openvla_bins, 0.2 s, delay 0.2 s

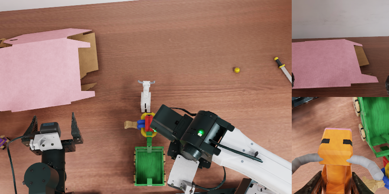R 109 150 722, 3 34 94, -95 -29 13, 30. L -248 60 744, -12 -89 43, 99 -9 9, 96. Camera 909, -1 -33 -94

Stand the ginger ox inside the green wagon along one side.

125 131 125 128 123 117 0 128 128 128 128 128 128 253
